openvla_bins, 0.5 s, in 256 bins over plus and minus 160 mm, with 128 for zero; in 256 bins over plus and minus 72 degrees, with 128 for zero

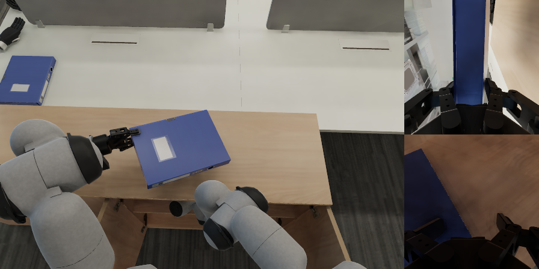R 1 300 1499, 34 -5 94, 79 55 -26, 85. L -240 3 1050, 95 -28 15, 0 46 89, 40. Camera 1504, 0 -46 -89

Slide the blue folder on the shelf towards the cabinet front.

134 143 123 129 128 128 255 128 128 128 128 128 128 0
